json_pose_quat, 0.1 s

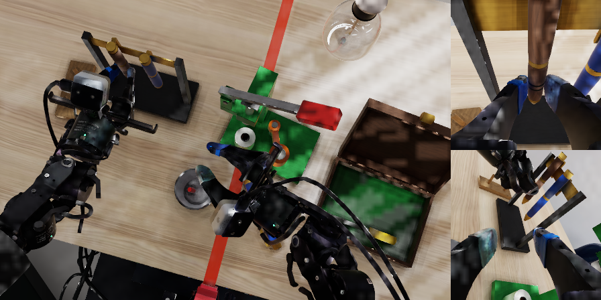R 266 46 130, 40 91 -13, 73 -23 65, 34. L 370 207 111, 97 -3 -25, -3 -100 -1, 16. Camera 135 -21 818, 21 6 -98, 27 -96 0
{"right": {"position": [0.266, 0.046, 0.130], "rotation": [0.148, -0.446, -0.604, -0.644], "gripper": 0.034}, "left": {"position": [0.370, 0.207, 0.111], "rotation": [0.009, 0.790, -0.015, 0.613], "gripper": 0.016}}

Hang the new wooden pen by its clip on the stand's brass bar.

{"right": {"rotation": [0.148, -0.446, -0.605, -0.643], "gripper": 0.035}, "left": {"position": [0.370, 0.208, 0.104], "rotation": [0.009, 0.791, -0.014, 0.612], "gripper": 0.000}}
